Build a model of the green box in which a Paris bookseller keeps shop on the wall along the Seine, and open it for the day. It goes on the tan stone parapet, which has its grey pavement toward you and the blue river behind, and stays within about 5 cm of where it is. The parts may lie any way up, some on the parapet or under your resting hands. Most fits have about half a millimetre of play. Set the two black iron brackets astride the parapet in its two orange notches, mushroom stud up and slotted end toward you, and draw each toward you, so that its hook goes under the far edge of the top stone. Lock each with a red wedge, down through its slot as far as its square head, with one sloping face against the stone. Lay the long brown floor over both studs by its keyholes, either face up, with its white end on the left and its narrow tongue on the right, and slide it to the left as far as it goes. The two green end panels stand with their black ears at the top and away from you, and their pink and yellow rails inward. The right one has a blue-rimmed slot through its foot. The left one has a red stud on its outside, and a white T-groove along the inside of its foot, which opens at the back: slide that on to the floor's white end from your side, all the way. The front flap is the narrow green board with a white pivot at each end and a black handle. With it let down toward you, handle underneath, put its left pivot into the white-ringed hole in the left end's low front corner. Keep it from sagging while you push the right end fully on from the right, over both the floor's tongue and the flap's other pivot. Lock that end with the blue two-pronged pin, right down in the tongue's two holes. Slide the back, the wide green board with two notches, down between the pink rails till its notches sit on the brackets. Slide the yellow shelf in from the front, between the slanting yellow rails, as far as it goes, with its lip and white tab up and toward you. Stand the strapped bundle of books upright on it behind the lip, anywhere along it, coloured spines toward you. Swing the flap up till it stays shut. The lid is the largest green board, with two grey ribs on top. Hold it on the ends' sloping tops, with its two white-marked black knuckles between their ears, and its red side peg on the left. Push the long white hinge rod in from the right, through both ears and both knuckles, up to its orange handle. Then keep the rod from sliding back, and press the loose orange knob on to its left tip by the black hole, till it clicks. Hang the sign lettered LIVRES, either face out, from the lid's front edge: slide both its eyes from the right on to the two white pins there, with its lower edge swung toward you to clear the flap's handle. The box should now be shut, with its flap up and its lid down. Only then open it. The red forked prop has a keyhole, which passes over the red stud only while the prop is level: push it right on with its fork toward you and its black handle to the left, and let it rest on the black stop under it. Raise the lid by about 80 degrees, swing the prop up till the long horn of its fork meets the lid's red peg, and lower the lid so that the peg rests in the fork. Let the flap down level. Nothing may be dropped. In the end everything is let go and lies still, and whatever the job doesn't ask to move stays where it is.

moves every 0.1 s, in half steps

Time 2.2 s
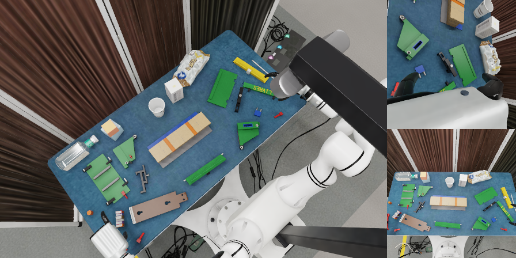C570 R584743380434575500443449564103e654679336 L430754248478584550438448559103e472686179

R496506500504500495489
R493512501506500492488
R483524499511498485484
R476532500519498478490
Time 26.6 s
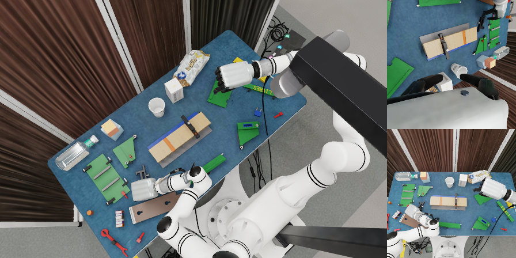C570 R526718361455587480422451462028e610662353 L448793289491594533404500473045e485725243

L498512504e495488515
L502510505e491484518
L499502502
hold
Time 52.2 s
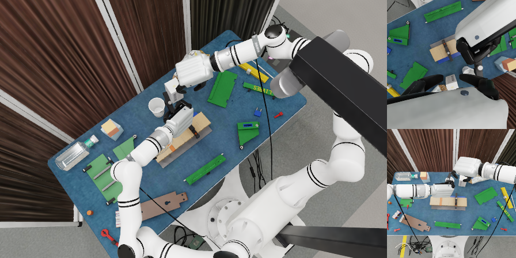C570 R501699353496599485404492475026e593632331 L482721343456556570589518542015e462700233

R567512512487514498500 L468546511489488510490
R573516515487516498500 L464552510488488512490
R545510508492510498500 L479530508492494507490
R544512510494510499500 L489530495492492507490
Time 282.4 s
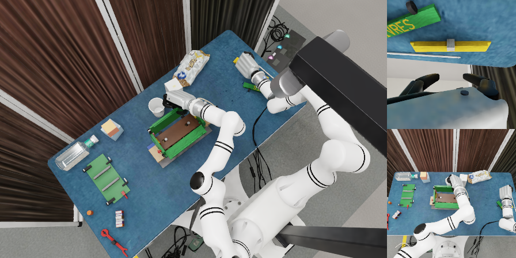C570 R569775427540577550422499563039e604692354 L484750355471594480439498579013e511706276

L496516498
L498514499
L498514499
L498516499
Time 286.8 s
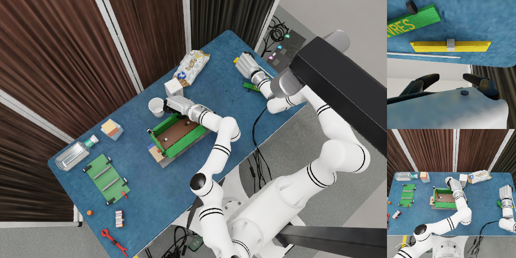C570 R569775427540577550422499563039e604692354 L483762356472594481439498579013e511709274

L501496498500500500515
L498494504502500501505
L498494504
L498494504
L498494504
L498494504
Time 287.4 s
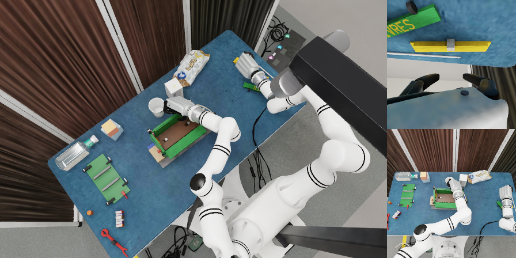C570 R569775427540577550422499563039e604692354 L483763355473594481439498579023e511709274

L498494504
L498496504
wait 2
R500514500 L501490503
R500528500 L505484504
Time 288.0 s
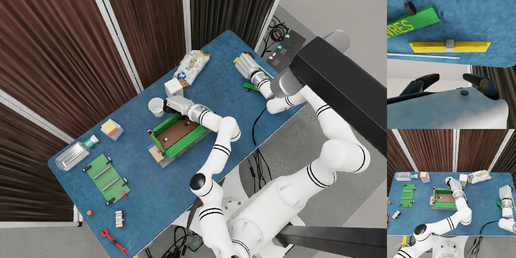C570 R569777427540577551422499563039e604695353 L483761356472594481439498579024e510708274

R502552501 L503472499499502502506
R505564504 L500464496499502502506
R508560506 L475464477499502502509
R511544510 L460472463498502504508
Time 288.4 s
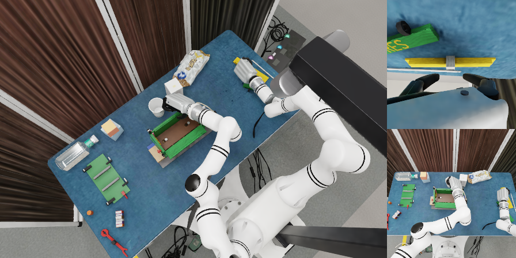C570 R569787427540577550422499563039e603704350 L483755355470594481441497581028e507708274

R508526511 L461484466498500504505
R506514505 L471490473499500502507
R503506504 L473492474499502502507
R504504502 L472492475498502504506
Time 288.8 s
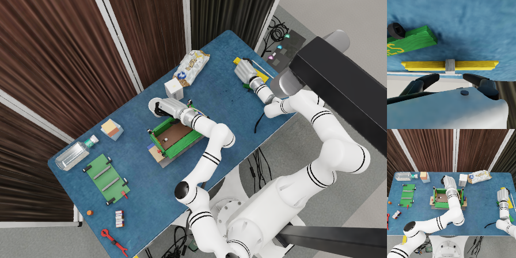C570 R570791429540577550422499563039e603709348 L476752348468593481442497581033e499711269

R504504502 L476494480
R504504502 L483496485
L485498486
L488498488
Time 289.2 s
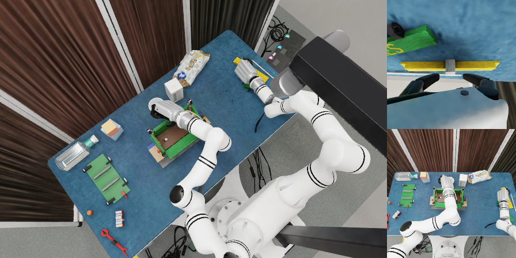C570 R571791429540577550422499563039e603709347 L472751345467593481442496581034e496713266

L488498488498500504500
R502502501 L487496489
R502504501 L487498489
L491498491
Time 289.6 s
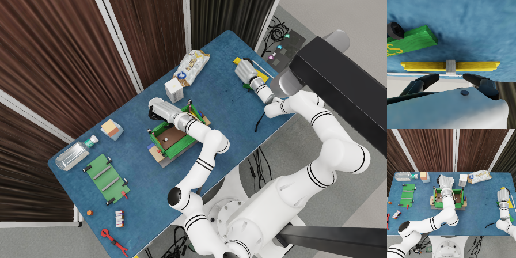C570 R571791429540577550422499563039e603710347 L470750343466592480442496581034e494713265

L495500496
hold
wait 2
R501502503
R503504504
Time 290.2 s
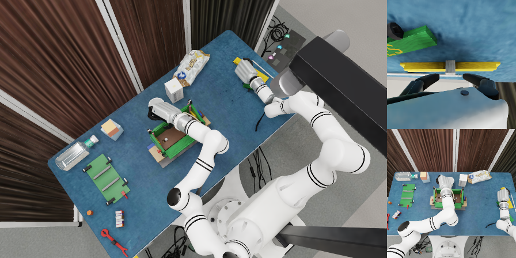C570 R571792429540577550422499563039e603710347 L470750343466592480442496581034e494713265

R506508505
R507512508
R505510507
R504508506
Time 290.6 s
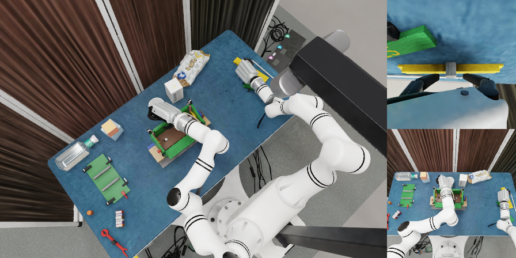C570 R572794431540577550422499563039e603713345 L470750343466592480442496581034e494713265

R504508506
R505508504
R504508502
R500506500
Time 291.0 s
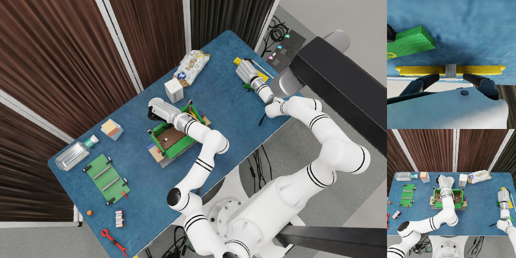C570 R573795431540577550422499563039e602715344 L470750343466592480442496581034e494713265

R500506500
R499506502
R502506501
R500504500
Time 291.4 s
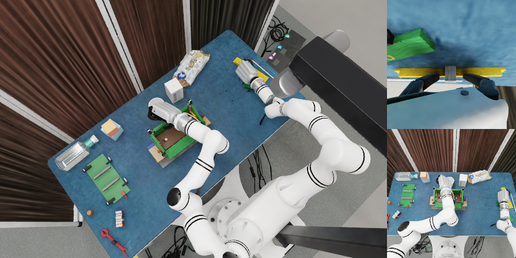C570 R572796432540576551422499563039e602717343 L470750343466592480442496581034e494713265

R500504500
R501504498
R501504498
R501504498
R501504498
